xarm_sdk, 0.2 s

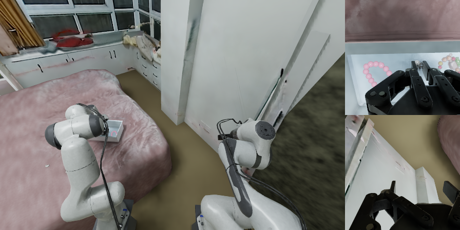R 349 -353 406, 48 -1 -88, -3 100 -3, 88. L 552 595 41, -1 2 -100, 1 100 2, 17. Camera -126 -31 1080, 69 2 -73, 6 -100 3
right.set_servo_cartesian([349.0, -353.2, 405.9, -178.1, 28.6, -177.4])
right.set_gripper_position(850)
left.set_servo_cartesian([551.6, 595.4, 40.7, 178.7, -0.7, 179.5])
left.set_gripper_position(169)

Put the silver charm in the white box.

left.set_servo_cartesian([561.5, 595.7, 25.9, 179.7, 0.2, 180.0])
left.set_gripper_position(288)
